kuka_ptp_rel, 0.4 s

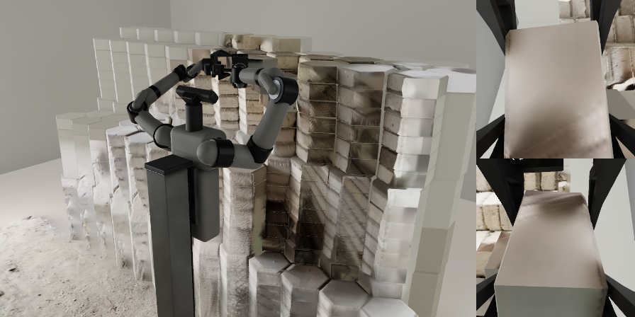R joints 13 153 106 -121 79 30 5, 441 142 1470, 76 65 -2, 1 1 100, 74. L joints 31 110 79 -97 50 -51 -34, 466 203 1470, 45 -89 3, 9 1 -100, 76. Torso joints 688. Base. Camera -990 -1077 1740, 71 61 -34, 65 -76 0

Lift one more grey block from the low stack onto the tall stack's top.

R: GRIP(32.5)
L: GRIP(31.7)
SET_base({forward 19.4, left 4.1, turn_left 0.00})
